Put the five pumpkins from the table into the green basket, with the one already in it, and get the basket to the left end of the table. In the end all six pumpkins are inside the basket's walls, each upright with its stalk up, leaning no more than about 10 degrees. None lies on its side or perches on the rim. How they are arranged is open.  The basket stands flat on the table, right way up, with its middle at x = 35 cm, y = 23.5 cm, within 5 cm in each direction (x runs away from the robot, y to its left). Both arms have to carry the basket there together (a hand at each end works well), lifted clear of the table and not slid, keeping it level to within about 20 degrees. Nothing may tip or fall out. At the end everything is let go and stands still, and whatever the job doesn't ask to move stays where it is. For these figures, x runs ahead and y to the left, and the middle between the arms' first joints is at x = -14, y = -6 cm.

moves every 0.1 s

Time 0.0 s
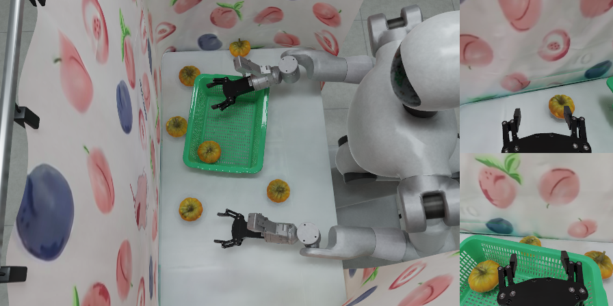C573 R483783388406528480480501598071e626773406 L489783282405529511512502599071e630771268

R506502513500502499473
R512504525500505498473
R516506535501511495483
R518508539501515493500e516493499
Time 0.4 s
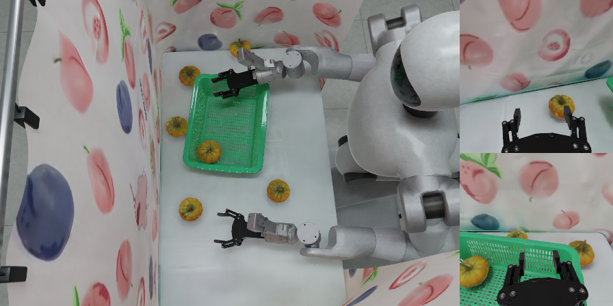C573 R487785399406533491491501600045e629771405 L489783282405529511512502599071e630771268

R519506539500516494500e515494497
R520507539501516493500
R520507538499517493500
R519506537499518493500
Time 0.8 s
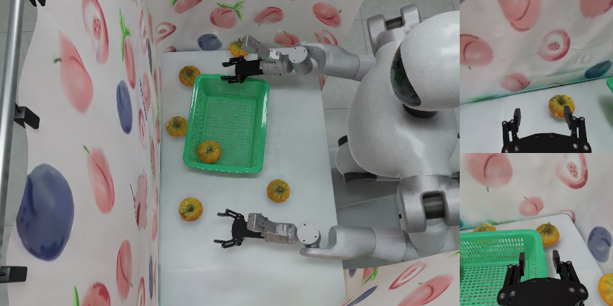C573 R493787413409541511512500599045e633770402 L489783282405529511512502599071e630771268

R519506537498518493500e501500495
R517504536498518494500e499501500
R517505537499517494500
R517505536498517495500
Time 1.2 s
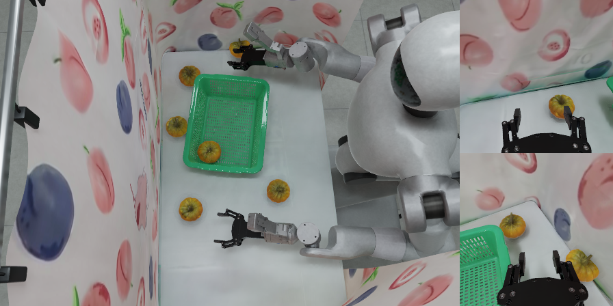C573 R502791431422551535540499592045e632771398 L489783282405529511512502599071e630771268

R517505536497518495500e490505491
R517506535496518495500e487506496
R515507535497516496500
R513508533496515496500
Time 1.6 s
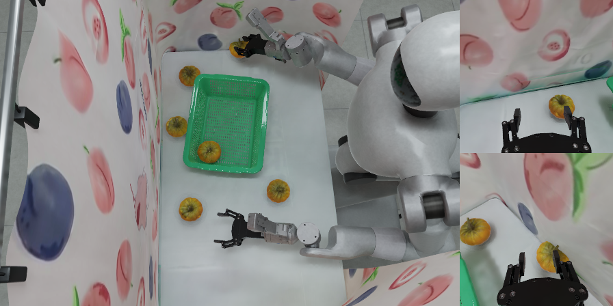C573 R509794446437559550561499579045e627773395 L489783282405529511512502599071e630771268

R508512527497511497500
R503513521498507499500e495502516
R502509511499503500500e502500518
R501501506
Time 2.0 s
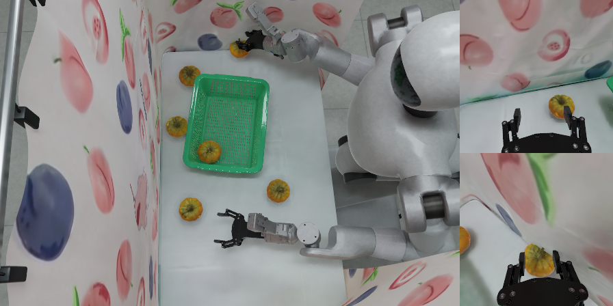C573 R511798453442561554568500573045e624774397 L489783282405529511512502599071e630771268

hold
hold
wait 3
R498506503499504499493
R496512506498508498493
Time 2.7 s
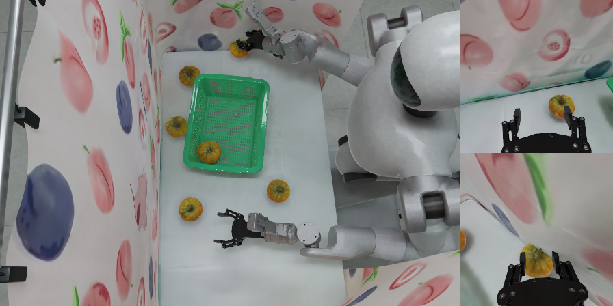C573 R511799454444562555569499572043e624774396 L489783282405529511512502599071e630771268

R492517507497512498500e475507499
R491520509496515499500e472506502
R491516508497511499488
R492511505498508499488
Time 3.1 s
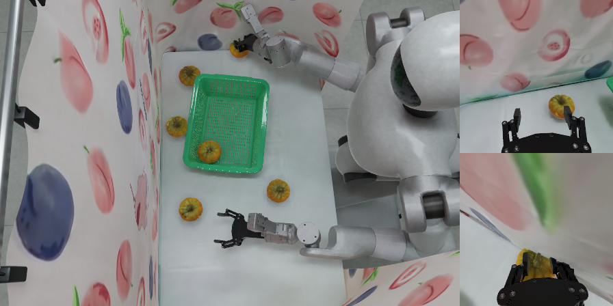C573 R508807458457566562582499558031e613777396 L489783282405529511512502599071e630771268

R495508503498506500492
R496505502498504500500e495501513
R499502502499502500473e500500515
R499498503502500500474
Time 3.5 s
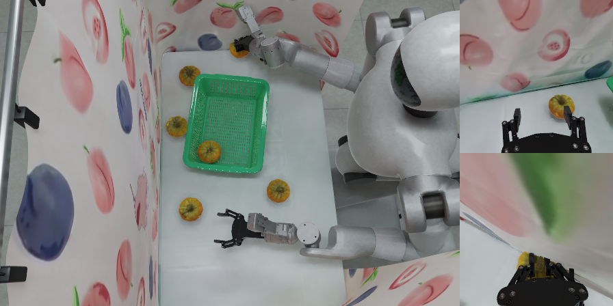C573 R507809458460567563585500553010e610777398 L489783282405529511512502599071e630771268

R500500500500500500485
R500501499500500500495
hold
hold
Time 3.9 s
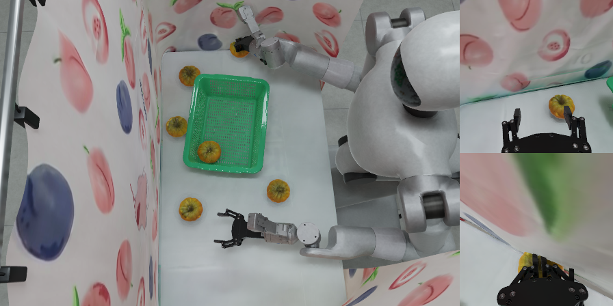C573 R507809458460566563585500553005e610777398 L489783282405529511512502599071e630771268

hold
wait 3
R499491495
R497481491500499500496
R489467478499495502496
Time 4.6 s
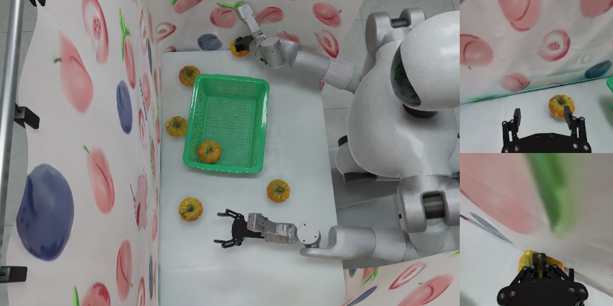C573 R507804455460567563584499555005e609777397 L489783282405529511512502599071e630771268

R484460469499492503496e493501498
R481457463500491504496e492501498
R481457463501490504496
R481460458499489504496
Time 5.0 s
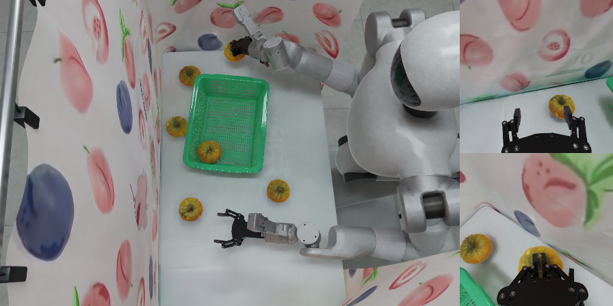C573 R501789441449565556575502566005e606777395 L489783282405529511512502599071e630771268

R481462456499489504496
R479469452499488504496
R479476449498488504496
R480488448497488503496
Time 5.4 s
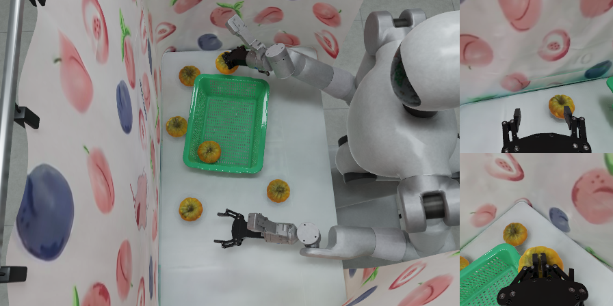C573 R493778421438564545563506577005e602777390 L489783282405529511512502599071e630771268

R480498448497488502496e495500502
R485508459498490501496e499501509
R489512472499492500496
R495509487499496500496
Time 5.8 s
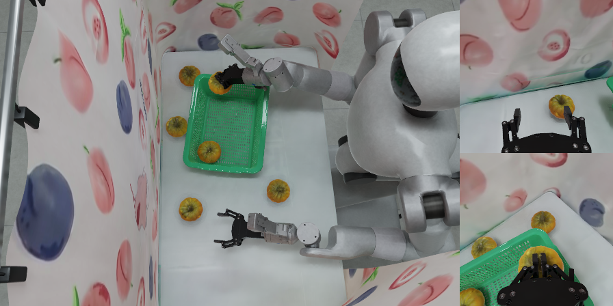C573 R488781406432565535553509585005e602777392 L489783282405529511512502599071e630771268

R498502497
hold
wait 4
R497508495500498500496
R494517488500497500496
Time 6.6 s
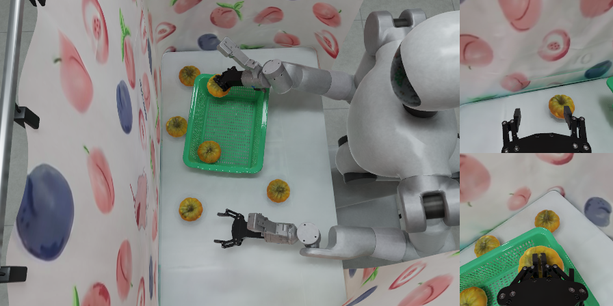C573 R487784403431565533551510586005e602777393 L489783282405529511512502599071e630771268

R494532488499494499496
R493541489499492499496
R497541495500493498496
R498536497500495498496e506498525
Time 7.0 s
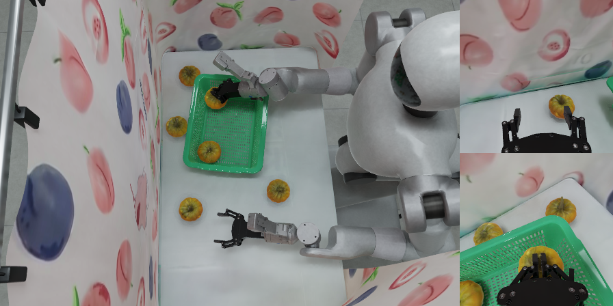C573 R484798399429566525542512590005e605777401 L489783282405529511512502599071e630771268

R499527499500497499496e503498520
R500520500
R501514500
R501511500
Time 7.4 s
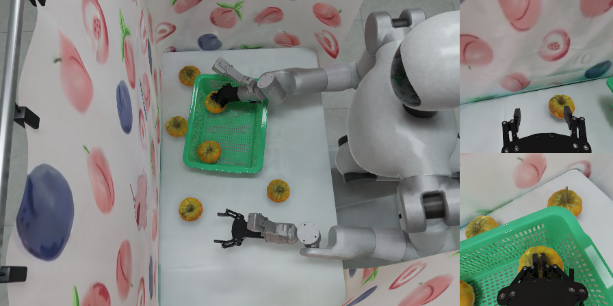C573 R483805398428566523540512591004e606777405 L489783282405529511512502599071e630771268

R501506500500500499514
R501503500500500499512e499499506
R501501500500500499509e499499506
hold
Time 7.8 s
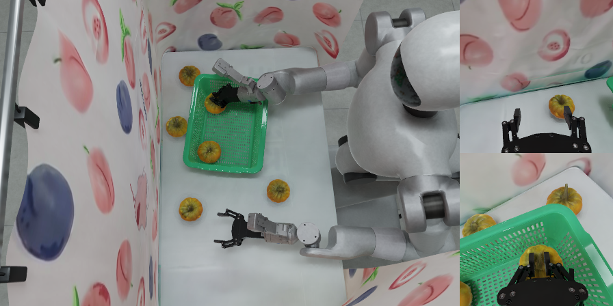C573 R484806399429567523541511591015e606776407 L489783282405529511512502599071e630771268

hold
hold
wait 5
R496487501500501500513
R492474503501503500513
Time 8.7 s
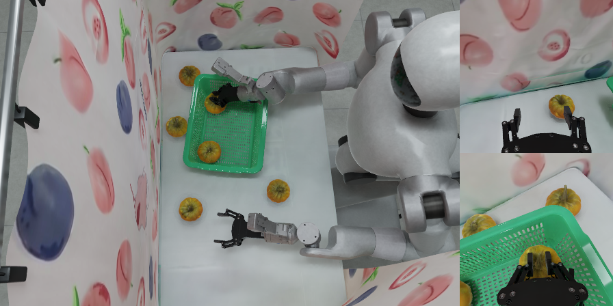C573 R483804399430567525542510590023e603777406 L489783282405529511512502599071e630771268

R483466511501508499520
R477466518502511497513
R471473528501512497512
R470482534500513496506
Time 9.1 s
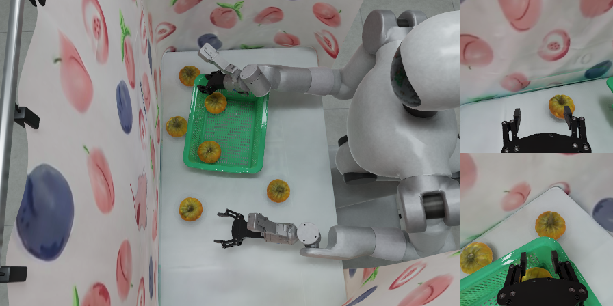C573 R475793409439570537555504583042e588776398 L489783282405529511512502599071e630771268

R471496541500514495500
R470506540499513495500
R478513531499509496500
R484514521499505498500
